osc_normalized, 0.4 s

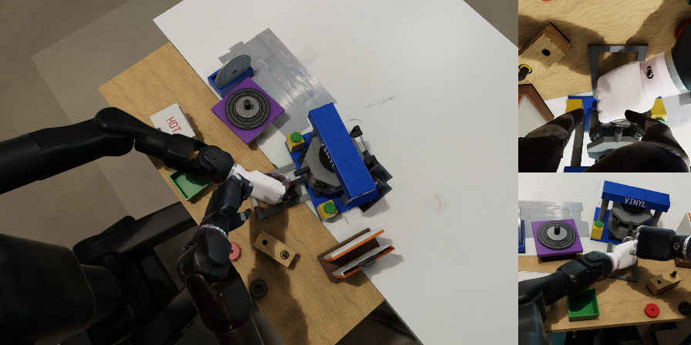R 443 -38 162, 42 -7 -91, 17 99 1, 37, tips -19 79 182, -20 133 191, -27 87 128, -44 92 126, -64 97 121. L 575 -33 25, 86 1 -50, 1 -100 0, 16, tips -2 107 162, -4 149 168, 13 111 115, 30 104 112, 46 110 111. Camera 399 -187 917, 13 24 -96, 85 -52 -1

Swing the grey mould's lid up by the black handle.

[0.000, 0.000, 0.000, 0.000, 0.000, 0.000, 0.34, 0.000, 0.000, 0.000, 0.000, 0.000, 0.000, 0.000, 0.000, 0.000, 0.000, 0.000, 0.000, 0.000, 0.000, 0.000, -0.173, 0.030, -0.001, 0.001, 0.000, 0.011, 1.00, 0.000, 0.000, 0.000, 0.000, 0.000, 0.000, 0.000, 0.000, 0.000, 0.000, 0.000, 0.000, 0.000, 0.000, 0.000]
